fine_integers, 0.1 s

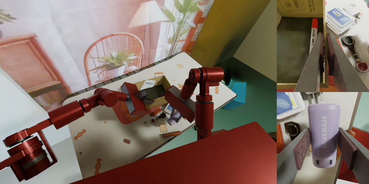R 361 -294 71, -1 0 -100, -94 -34 1, 36. L 482 -204 92, 8 -79 -61, -100 -5 -6, 4. Base. Head -17 52. Camera 111 -17 691, 59 -18 -79, -29 -96 0
36065,-29399,7085,25612,-18050,-147,3595,48196,-20395,9225,17164,-16839,9058,368,0,0,0,-2995,8989

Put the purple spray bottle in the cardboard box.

36350,-29641,8066,25594,-18092,55,2507,48215,-20394,9225,17162,-16846,9071,0,-3,1,-1,-2984,8984
